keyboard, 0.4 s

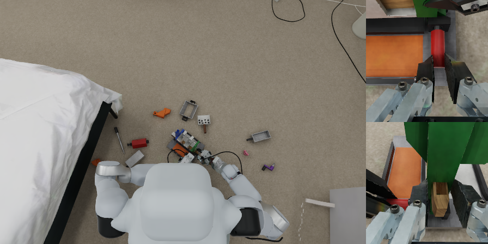R 78 1428 317, -67 49 55, 64 0 77, 26. L 47 1465 270, 31 85 44, 77 5 -63, 15. Camera 1495, 0 94 34, 100 0 0

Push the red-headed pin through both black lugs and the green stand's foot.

R> x13 L> d2 w3 i1 j2 x15
